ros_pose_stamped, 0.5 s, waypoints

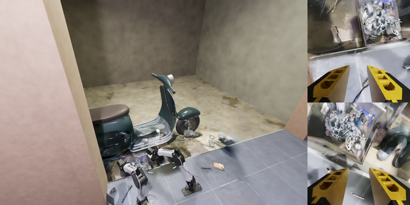R 380 41 246, 28 8 -96, 46 -89 6, 44. L 313 350 267, 34 -6 -94, -17 -99 0, 36. Camera -652 376 1635, 83 -28 -49, -32 -95 0
right_pose: {position: {x: 0.3796, y: 0.0412, z: 0.2460}, orientation: {x: -0.960, y: -0.238, z: -0.146, w: 0.007}}
right_gripper: {position: 0.0439}
left_pose: {position: {x: 0.3130, y: 0.3498, z: 0.2666}, orientation: {x: 0.981, y: -0.082, z: 0.175, w: 0.017}}
left_gripper: {position: 0.0362}

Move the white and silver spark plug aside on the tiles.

right_pose: {position: {x: 0.3076, y: 0.0755, z: 0.2542}, orientation: {x: -0.857, y: -0.507, z: -0.082, w: 0.047}}
right_gripper: {position: 0.0474}
left_pose: {position: {x: 0.1765, y: 0.3877, z: 0.2629}, orientation: {x: 0.929, y: -0.298, z: 0.207, w: 0.074}}
